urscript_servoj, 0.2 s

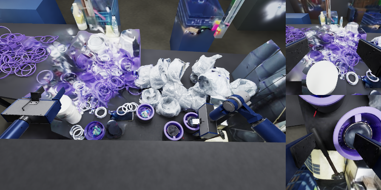R joints -81 50 59 -104 42 87 -50, 361 -330 110, 1 8 -100, 99 -13 0, 70. L joints -44 -88 109 -145 32 34 -21, 449 391 349, 93 -2 -36, -2 -100 0, 86. Torso joints 692. Base. Head 0 60. Camera 119 -3 876, 51 -2 -86, 1 -100 3
servoj([-1.4216, 0.8795, 1.0313, -1.8152, 0.7280, 1.5109, -0.8732]) # right
rq_move(47) # right
servoj([-0.7732, -1.5356, 1.9013, -2.5394, 0.5566, 0.5854, -0.3613]) # left
rq_move(0) # left
set_torso([0.692])
set_base([0.000, 0.000, 0.0000])
set_head([-0.0001, 1.0484])

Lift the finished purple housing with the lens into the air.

servoj([-1.4216, 0.8885, 1.0294, -1.7980, 0.7249, 1.5022, -0.8827]) # right
rq_move(159) # right
set_base([0.000, 0.000, 0.0007])
